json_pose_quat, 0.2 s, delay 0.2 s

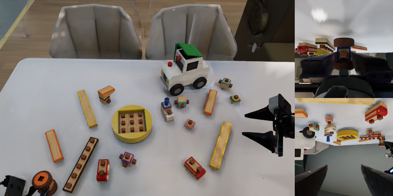R 313 -294 177, 43 80 -43, -88 48 1, 62. L 246 308 44, 79 -33 -51, 38 92 -1, 31. Camera 5 27 702, 64 -7 -76, -11 -99 0
{"right": {"position": [0.313, -0.294, 0.177], "rotation": [0.459, -0.430, 0.727, 0.277], "gripper": 0.062}, "left": {"position": [0.246, 0.308, 0.044], "rotation": [0.486, 0.167, 0.852, -0.101], "gripper": 0.031}}

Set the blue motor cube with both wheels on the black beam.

{"right": {"gripper": 0.063}, "left": {"position": [0.247, 0.305, 0.066], "rotation": [0.443, 0.110, 0.883, -0.110], "gripper": 0.000}}
